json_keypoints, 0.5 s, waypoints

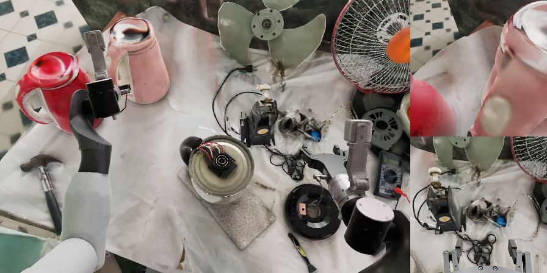R 463 -225 211, 80 13 -59, 15 -99 -2, 71. L 591 363 121, 58 28 -77, 44 -90 0, 30. Camera 129 1 901, 42 8 -91, 18 -98 0
{"right": {"points": [367.1, -241.0, 281.1, 456.3, -180.5, 211.6, 469.5, -270.1, 209.7]}, "left": {"points": [522.0, 329.1, 212.8, 602.1, 340.7, 120.7, 580.0, 385.7, 120.8]}}

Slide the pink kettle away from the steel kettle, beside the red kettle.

{"left": {"points": [525.0, 328.9, 208.1, 597.0, 357.6, 116.0, 587.2, 375.0, 115.9]}}
